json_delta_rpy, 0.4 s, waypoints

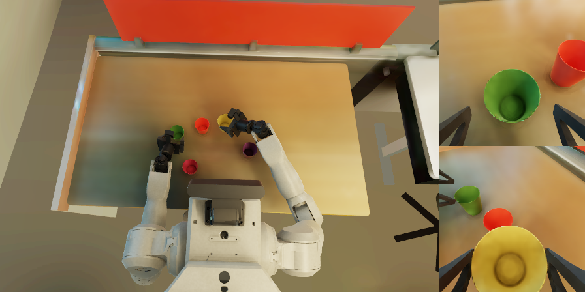R 567 -25 205, 41 74 -53, 87 -49 0, 78. L 514 241 112, 83 -16 -54, -19 -98 -1, 89. Camera 54 18 1423, 30 -1 -95, 1 -100 1

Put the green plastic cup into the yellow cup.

{"right": {"position": {"x": 15.4, "y": 72.0, "z": -2.2}, "rotation": {"roll": -0.2, "pitch": -0.2, "yaw": -0.3}, "grip": 0.82}, "left": {"position": {"x": 20.7, "y": -3.9, "z": -20.7}, "rotation": {"roll": 0.2, "pitch": -0.6, "yaw": -0.1}}}
